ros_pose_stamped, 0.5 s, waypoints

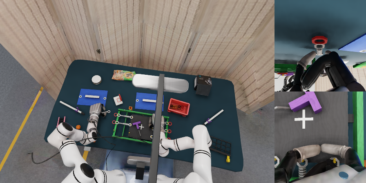R 372 -48 58, -6 38 -92, 99 -7 -10, 0, tips 15 98 106, 5 108 145, -8 77 94, -25 82 78, -43 75 77. L 442 288 15, 23 -67 -71, 95 32 0, 23, tips 18 96 115, 44 117 141, 34 76 79, 51 74 70, 61 80 51. Camera 14 26 1205, 46 3 -89, 10 -99 2
right_pose: {position: {x: 0.3717, y: -0.0476, z: 0.0575}, orientation: {x: -0.723, y: -0.662, z: -0.107, w: 0.166}}
right_gripper: {position: 0.0002}
right_thumb: {thumb_x: 0.0148, thumb_y: 0.0978, thumb_z: 0.1060}
right_index: {index_x: 0.0046, index_y: 0.1080, index_z: 0.1454}
right_middle: {middle_x: -0.0080, middle_y: 0.0775, middle_z: 0.0940}
right_ring: {ring_x: -0.0247, ring_y: 0.0817, ring_z: 0.0775}
right_little: {little_x: -0.0431, little_y: 0.0754, little_z: 0.0770}
left_pose: {position: {x: 0.4420, y: 0.2877, z: 0.0148}, orientation: {x: 0.538, y: 0.751, z: -0.221, w: 0.311}}
left_gripper: {position: 0.0233}
left_thumb: {thumb_x: 0.0180, thumb_y: 0.0956, thumb_z: 0.1149}
left_index: {index_x: 0.0442, index_y: 0.1167, index_z: 0.1411}
left_middle: {middle_x: 0.0342, middle_y: 0.0757, middle_z: 0.0788}
left_ring: {ring_x: 0.0510, ring_y: 0.0745, ring_z: 0.0699}
left_little: {little_x: 0.0608, little_y: 0.0804, little_z: 0.0512}

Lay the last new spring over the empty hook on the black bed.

right_pose: {position: {x: 0.3697, y: -0.0479, z: 0.0554}, orientation: {x: -0.723, y: -0.662, z: -0.103, w: 0.168}}
right_gripper: {position: 0.0000}
right_thumb: {thumb_x: 0.0148, thumb_y: 0.0978, thumb_z: 0.1064}
right_index: {index_x: 0.0046, index_y: 0.1075, index_z: 0.1451}
left_pose: {position: {x: 0.4411, y: 0.2865, z: 0.0063}, orientation: {x: 0.538, y: 0.751, z: -0.222, w: 0.311}}
left_gripper: {position: 0.0000}
left_thumb: {thumb_x: 0.0165, thumb_y: 0.0968, thumb_z: 0.1114}
left_index: {index_x: 0.0436, index_y: 0.1097, index_z: 0.1385}
